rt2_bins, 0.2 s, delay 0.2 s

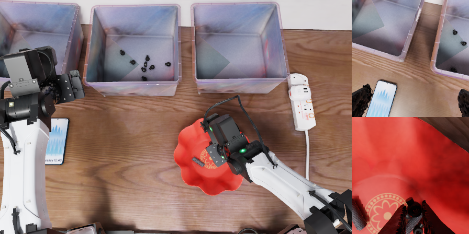R 294 -92 58, 40 12 -91, 54 -83 13, 15. L 390 345 250, 62 15 -77, 23 -97 0, 89. Camera 57 45 914, 35 0 -94, 2 -100 1

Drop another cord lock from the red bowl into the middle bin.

0 128 128 128 128 128 128 255 128 128 128 128 128 128 0
